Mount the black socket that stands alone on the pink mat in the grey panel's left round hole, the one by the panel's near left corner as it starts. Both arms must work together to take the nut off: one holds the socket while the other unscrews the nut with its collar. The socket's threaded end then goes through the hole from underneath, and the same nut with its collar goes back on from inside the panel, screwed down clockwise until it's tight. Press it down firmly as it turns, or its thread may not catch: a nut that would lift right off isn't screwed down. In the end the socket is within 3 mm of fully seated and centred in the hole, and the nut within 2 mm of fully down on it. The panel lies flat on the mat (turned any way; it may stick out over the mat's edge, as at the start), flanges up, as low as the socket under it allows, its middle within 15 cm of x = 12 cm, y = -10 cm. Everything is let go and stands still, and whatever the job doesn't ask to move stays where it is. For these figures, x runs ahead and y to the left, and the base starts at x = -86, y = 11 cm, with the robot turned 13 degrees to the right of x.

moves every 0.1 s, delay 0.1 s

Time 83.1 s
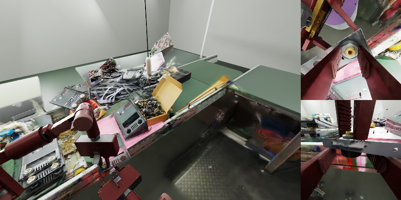C536 R446655333427516567568504573060e577652229 L448648332507599485400508505026e369603299 E500536

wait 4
R505500496 L499498501
R509500492 L499497502
R515501486 L496494507500499500490
R519500482 L493491511
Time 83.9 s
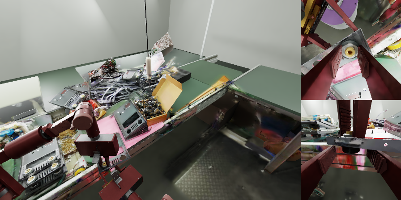C536 R450654330427515567568504573060e580653227 L447647333507599485400508504026e369602300 E500536

R521502481 L489494518500498500490
R520501481 L486498522499497500490
R512501489 L484499524
R503501497 L484500524500498499490
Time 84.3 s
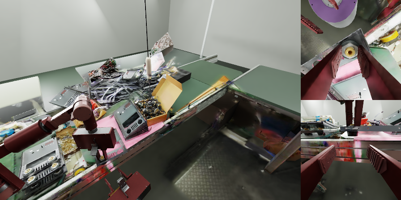C536 R457654323428515567568505573060e587653220 L441645343508599485400508501026e368599301 E500536

L485500525
L484500525
L489504518
L494508511
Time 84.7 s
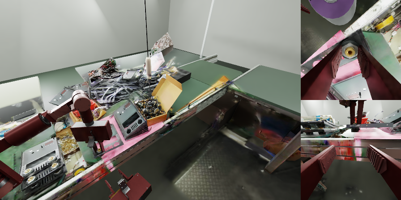C536 R457654323427515567568505573060e588653220 L435646351509598485400509500026e367597302 E500536

L497505505
L499502501
hold
hold
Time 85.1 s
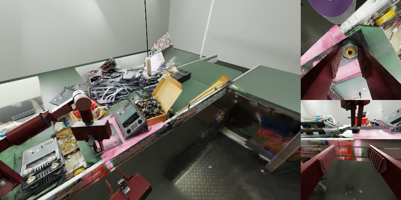C536 R457654323427515567568504573060e588653220 L435648352509598485400509500026e367597301 E500536

L500501500
L500502500
L500503500
L500504500
L500504500
L500500500
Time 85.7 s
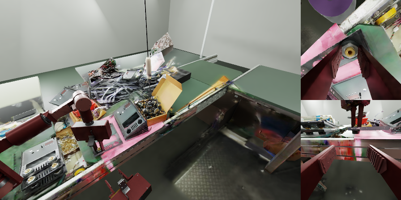C536 R457654323427515567568504573060e588653220 L435648352509599485400509500026e367598301 E500536

L500500500
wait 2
L500500500500500500514
L500500500500500500511
L500501500500500500508
hold
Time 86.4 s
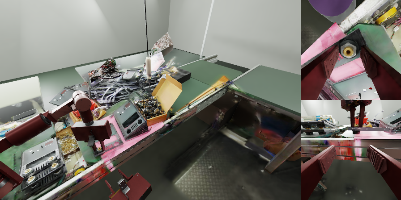C536 R457654323427515567568504573060e588653220 L435648353509599486400509500037e367598301 E500536

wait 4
L500496501
L500492501
L498483502
L498476504
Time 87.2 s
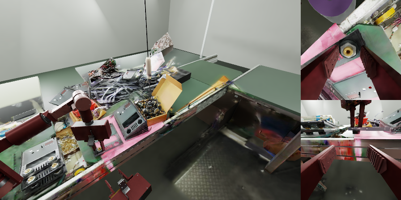C536 R457654323427515567568504573060e588653220 L434644353509599485400509500037e367596302 E500536

L502471498500500500508
L505468492500500500508
L504472494
L502476497
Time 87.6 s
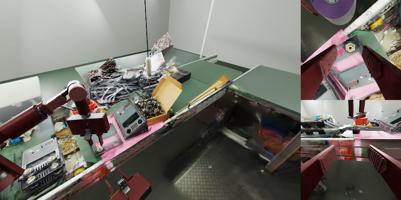C536 R457654323427515567568504573060e588653220 L435633351509598485400509500044e367592304 E500536

L501486499
L500496500
hold
hold
